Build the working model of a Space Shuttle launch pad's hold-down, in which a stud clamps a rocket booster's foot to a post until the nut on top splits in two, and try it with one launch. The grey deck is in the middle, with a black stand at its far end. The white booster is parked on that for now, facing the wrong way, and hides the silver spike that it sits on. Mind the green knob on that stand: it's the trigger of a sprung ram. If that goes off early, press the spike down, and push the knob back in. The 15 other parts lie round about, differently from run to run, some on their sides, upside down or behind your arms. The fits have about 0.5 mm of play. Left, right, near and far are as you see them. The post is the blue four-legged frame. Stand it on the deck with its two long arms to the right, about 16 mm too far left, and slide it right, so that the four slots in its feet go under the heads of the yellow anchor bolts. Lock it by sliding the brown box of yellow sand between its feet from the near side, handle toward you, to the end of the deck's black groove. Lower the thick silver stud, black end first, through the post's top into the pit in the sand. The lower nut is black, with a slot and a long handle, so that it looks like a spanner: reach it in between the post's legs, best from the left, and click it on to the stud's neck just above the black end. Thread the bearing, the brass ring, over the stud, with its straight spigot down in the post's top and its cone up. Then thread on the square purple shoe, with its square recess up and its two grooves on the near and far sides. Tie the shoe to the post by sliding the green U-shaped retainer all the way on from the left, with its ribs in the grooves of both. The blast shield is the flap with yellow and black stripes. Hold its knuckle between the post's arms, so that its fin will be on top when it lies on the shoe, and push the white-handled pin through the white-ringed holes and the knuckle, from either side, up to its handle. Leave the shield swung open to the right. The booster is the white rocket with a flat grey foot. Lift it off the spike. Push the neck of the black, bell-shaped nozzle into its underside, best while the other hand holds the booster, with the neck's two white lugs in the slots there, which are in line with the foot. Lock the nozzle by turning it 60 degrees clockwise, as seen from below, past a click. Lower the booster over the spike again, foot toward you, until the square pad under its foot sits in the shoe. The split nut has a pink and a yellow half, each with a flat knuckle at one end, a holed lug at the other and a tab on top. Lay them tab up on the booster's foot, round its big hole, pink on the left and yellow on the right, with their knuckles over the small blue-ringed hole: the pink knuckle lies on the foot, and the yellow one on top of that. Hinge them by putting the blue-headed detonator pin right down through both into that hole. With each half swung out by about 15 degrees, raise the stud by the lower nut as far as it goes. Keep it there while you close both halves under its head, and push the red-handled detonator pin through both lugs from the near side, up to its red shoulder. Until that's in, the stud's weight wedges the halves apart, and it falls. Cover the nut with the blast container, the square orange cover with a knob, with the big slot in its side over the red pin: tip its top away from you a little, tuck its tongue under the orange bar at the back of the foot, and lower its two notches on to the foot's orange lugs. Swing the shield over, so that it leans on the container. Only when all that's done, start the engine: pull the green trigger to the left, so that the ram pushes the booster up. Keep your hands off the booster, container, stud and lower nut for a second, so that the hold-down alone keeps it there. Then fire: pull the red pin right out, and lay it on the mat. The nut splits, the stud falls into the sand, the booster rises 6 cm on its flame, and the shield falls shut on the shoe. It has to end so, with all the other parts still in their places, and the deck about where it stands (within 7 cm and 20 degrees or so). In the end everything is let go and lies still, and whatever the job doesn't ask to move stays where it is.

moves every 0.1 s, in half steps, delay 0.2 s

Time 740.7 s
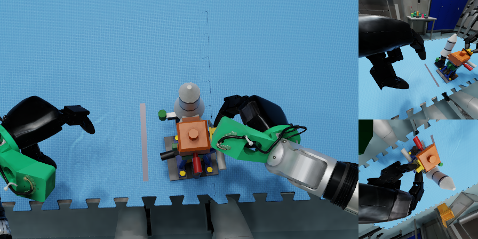C573 R518717312436577492487500599010e575676270 L453713304534593486427517433076e434688252

R496496500
R496496500
R496496500
R498496500
R498496500
R496496500
R496496500
R496496500
R496496500
R496496500502498502523
R498496500502498502523
R500498502502500502514
R508502507502504498511
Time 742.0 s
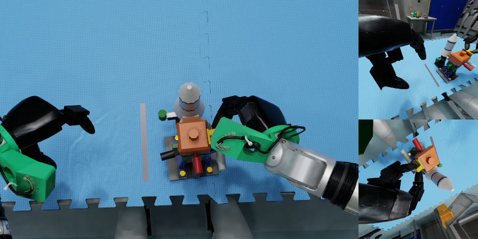C573 R517716311435575490486501599013e575676270 L453713304534593486427517433076e434688252

R510502507502504496508
R512504507500504496507
R512504507500504496506
R512504507502504496505
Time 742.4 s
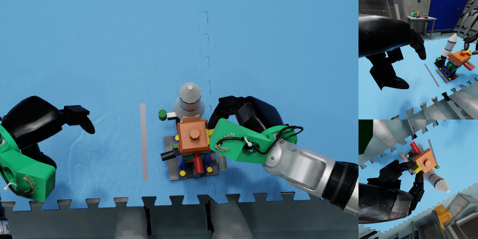C573 R515716311434574489484501599021e575676270 L453713304534593486427517433076e434688252

R512504507502504496505
R512502507502504496505
R512502507502504496505
R512504507502504496505
R512504507502504496505
R512502507502504496505
R512502507502504496505
R510504507502504496505
R512504507502504496505
R512502507502504496505
R512502507502504496505
R512504507502504496505
R512504507502504496505
R512502507502504496505
R531480508502504496505 L513494483508512507460
R551458512502504496505 L529486466515524513460
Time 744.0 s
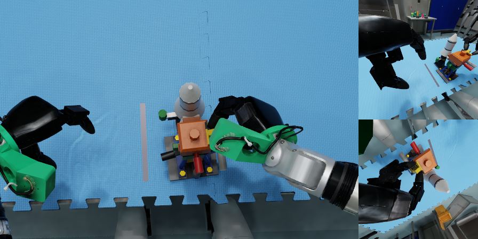C573 R515716311434574489484501599022e575676270 L453713304534593486427517433076e434688251

R545464511 L526486472513520511460
R544484503509488493500 L532490478517524511460
R552500498513474489500 L536496477519526511468
R568504499521466484500 L540502471523534518480
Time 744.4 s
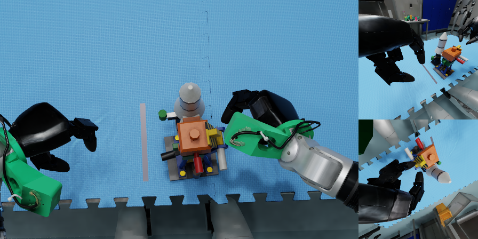C573 R521711312435575490485500599022e578672267 L456711300528595488421516441042e432687248

R569510495519462481500 L542504471523536518492
R571510495519462481500 L540508475525536518500
R575510496519464481500 L540510475523536518500
R575510496519464481500 L542514477523536518500
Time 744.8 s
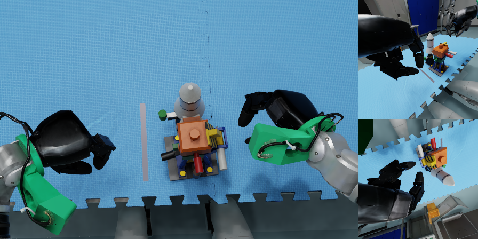C573 R530710310442580484463492593022e583669261 L463711295518598496409515461005e432688246

R575510496519464481500 L542516479523536518500
R577510496519464481500 L540520481525534518500
R579510494519466483500 L539520483525534518500
R579508494517468483500 L539522485523534518500
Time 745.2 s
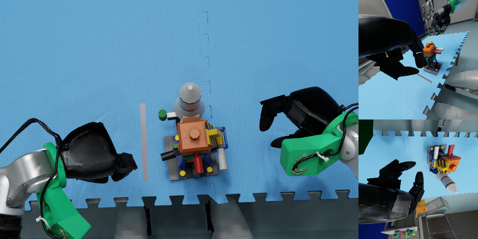C573 R540710309454586481440486579022e584669258 L471713292508599508402509483005e433690247

R575504494517468485500 L539526485523536520500
R552502496513480489500 L539530485523536520500
R534504499506494494500 L539530485523536520500
R518504501 L539532487523536520500
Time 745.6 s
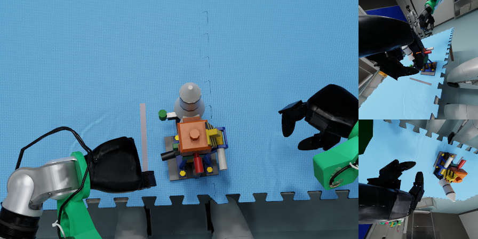C573 R550711308465592481423483562022e584670258 L478716289501598521400500505005e435693249

R516502503500508500500 L539534489523536520500
R514502503498508498500 L539536491523536520500
R514502503498508500500 L539536491523536520500
R514502503500508500500 L539538493523536520500
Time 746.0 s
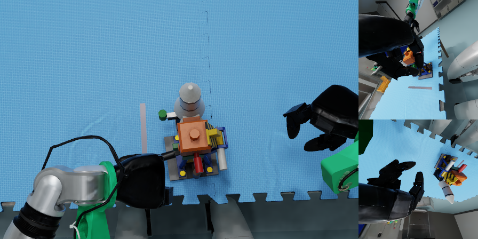C573 R552711307467593482420483558022e584671259 L485720288497593535404487525005e440697252

R512500505500508500500 L541542493521536520500
R512500505500508500500 L540544495522536522500
R514502505500508500500 L536546497522536522500
R512500505500508500500 L536546499522538522500
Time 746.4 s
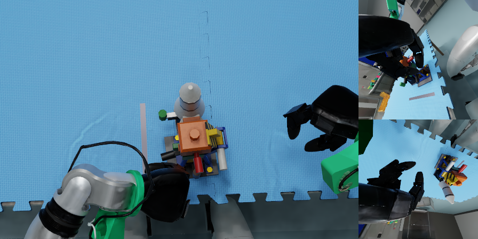C573 R552711307467593481420484558022e584671259 L493726287497587549413474542005e446702255

R512500503500508500500 L538548501522538522500e527506516
R512500503500508500500 L538552503522536522500e519496519
R514500505500508500500 L538556505524536522500
R514502505500508500500 L544560503525536518500
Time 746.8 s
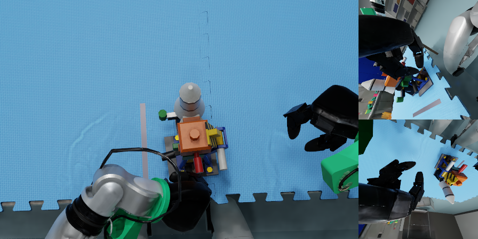C573 R552711307467593481420484558022e584671259 L500733287499580560428458555005e453705258

R514502505500508500500 L544558507525536518500
R512502503500508500500 L528542506517524513500e512484523
R512502503500508500500 L521540508513520511500e510478527
R512502503500508500500 L522540506509518509500
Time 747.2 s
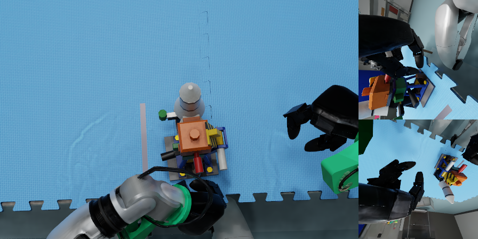C573 R552711307467593481420484558022e584671258 L506741289504571571445443561005e456703261

R514502505498508498500 L528542502508520507500
R514502505498508498500 L522532504508516507500
R512502503498506500500 L514526503506510504500
R508500503 L510520507504506502500
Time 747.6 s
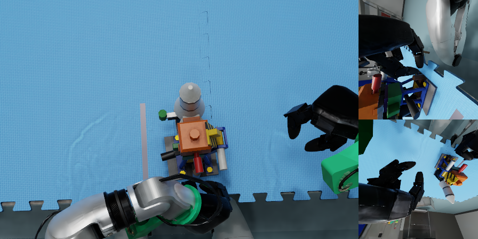C573 R552711307467593482421484559022e584671258 L509747291508567574454436562005e458699266

R508500503 L509516509504506500500
R506500502 L509514511502506500500
R506500502 L509516509
R506500502 L509514509502504500500
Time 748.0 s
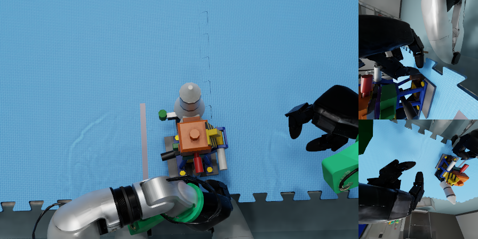C573 R553711307468593482421484559022e584671258 L510750293509565575457434562005e460697268

R506500502 L510512507e515482515
R506500502 L508508505e511484513
R506500502 L506506498
R504500502 L505508492
